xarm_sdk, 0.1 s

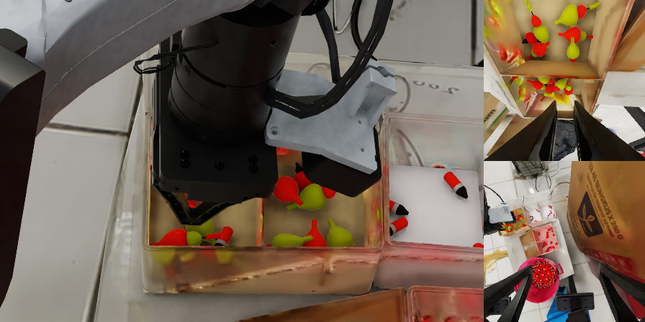R 279 -181 306, 45 -2 -89, -1 -100 1, 98. L 419 118 65, -2 12 -99, -94 -33 -2, 25. Camera 0 -3 703, 57 13 -81, 30 -95 6
right.set_servo_cartesian([278.6, -181.1, 305.9, 179.1, -27.0, -0.3])
right.set_gripper_position(850)
left.set_servo_cartesian([418.6, 118.5, 65.3, -178.6, 6.7, -70.3])
left.set_gripper_position(220)

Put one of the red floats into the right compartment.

left.set_servo_cartesian([414.0, 119.3, 53.6, -180.8, 6.1, -71.7])
left.set_gripper_position(217)
